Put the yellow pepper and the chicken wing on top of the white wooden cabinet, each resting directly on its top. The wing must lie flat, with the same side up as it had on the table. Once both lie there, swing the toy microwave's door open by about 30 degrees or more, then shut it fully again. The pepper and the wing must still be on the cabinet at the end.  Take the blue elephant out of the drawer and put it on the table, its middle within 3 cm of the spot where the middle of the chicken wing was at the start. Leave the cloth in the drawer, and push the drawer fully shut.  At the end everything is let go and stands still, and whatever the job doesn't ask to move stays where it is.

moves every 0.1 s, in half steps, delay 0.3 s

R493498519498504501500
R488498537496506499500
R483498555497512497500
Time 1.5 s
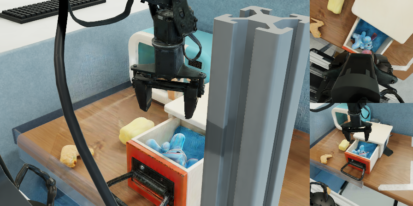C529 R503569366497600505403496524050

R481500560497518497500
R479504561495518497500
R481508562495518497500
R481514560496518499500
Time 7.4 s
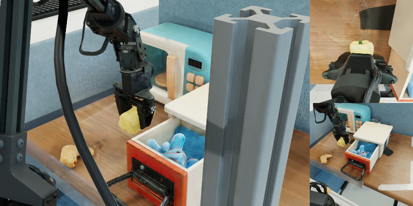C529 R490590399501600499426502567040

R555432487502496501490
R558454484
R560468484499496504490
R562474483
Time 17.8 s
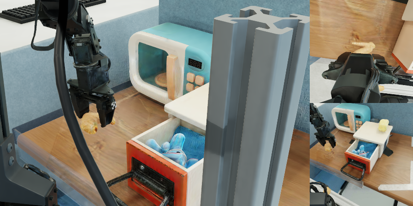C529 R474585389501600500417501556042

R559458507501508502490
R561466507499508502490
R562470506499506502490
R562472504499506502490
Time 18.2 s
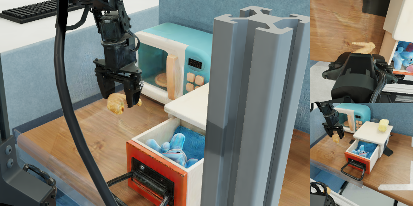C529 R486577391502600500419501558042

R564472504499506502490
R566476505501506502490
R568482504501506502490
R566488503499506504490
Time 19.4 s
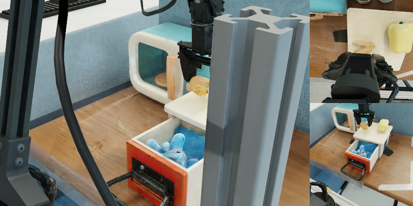C529 R518572394501600499423501564042

R502510501502502501490
R500512500
R498514501501504502490
R498510501
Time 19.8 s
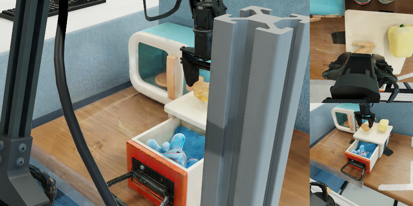C529 R519574394501600500423501564042

R500502500
hold
hold
hold
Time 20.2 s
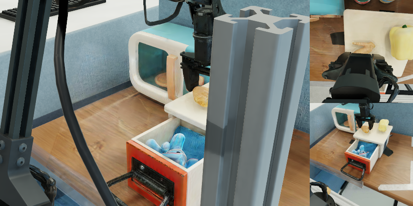C529 R519576394501600500423501564042

R500500500501502502514
R500500500501502502509
R500470500502500499508
R502442501501498498500
R490438514507498489500
R477440528516498478500
R464466540523498472500
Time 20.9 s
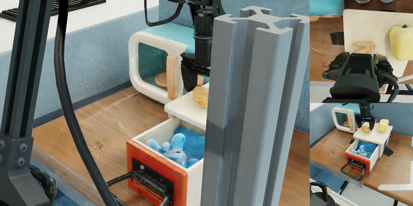C529 R519576394500600499424501565049

R456488553527496471500
R453508550523496472500
R456512549523498472500
R457524551522496475487
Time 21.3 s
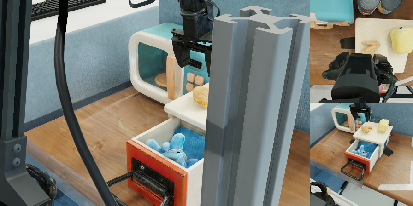C529 R516568400513598512425502566049

R459532550520494475487
R463534549521496473491
R463536551521496473500
R476532551516494478500
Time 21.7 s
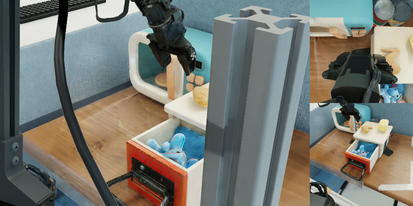C529 R508571410531591528427504568041

R485524548514494483500
R496518541513496488500
R495506525506496492500
R502502520
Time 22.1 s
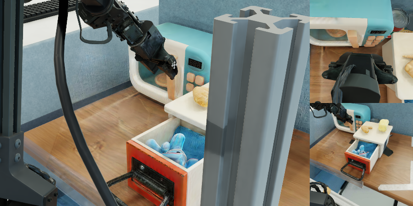C529 R504578419545580540428507569036

R510500520501500498500
R513504517
R512502513
R510500512
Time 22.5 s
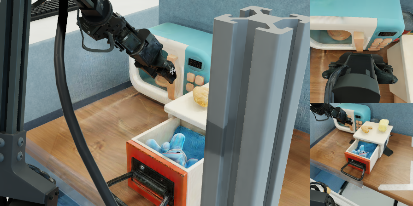C529 R504581423548577543427507568036

R510496514
R510498514
R513500515
R510498512
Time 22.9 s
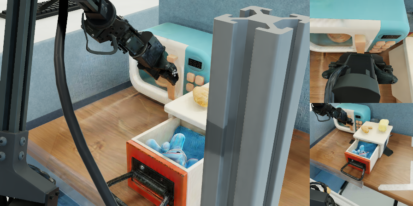C529 R505583425548577542428507569036

R507494508
R504492507
R502492506
R502490506
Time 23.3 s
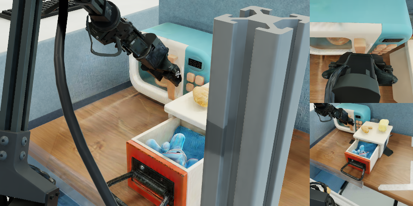C529 R507584426548577542428507569036

R502492506
R501494504
R501496502
hold
hold
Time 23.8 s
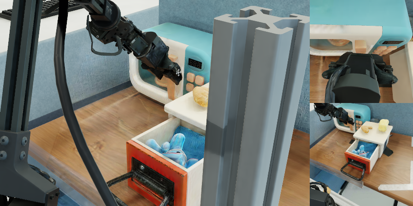C529 R507584427548576543428507569036

R500498500501500502480
R500498500501500502480
R500500500500500500488
hold
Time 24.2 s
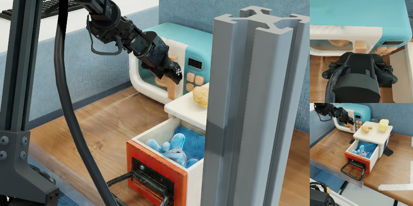C529 R507584427548576543427508568032

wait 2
R488498487499514498500
R474496477499526498500
R463502476500536500500
R459502481501536502500
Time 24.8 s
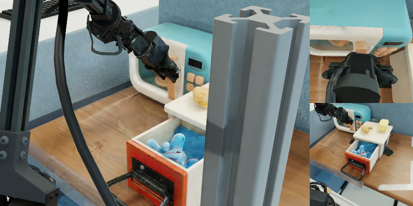C529 R507584427548576543427507568018

R459500483501536502500
R459502483498536501500
R458500486500536500500
R461500489499532498500
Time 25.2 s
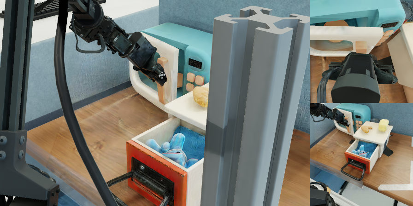C529 R501584423557576531445507583018

R475498493499520498500
R478500496500518500500
R475500495500520500500
R475498495500520500500
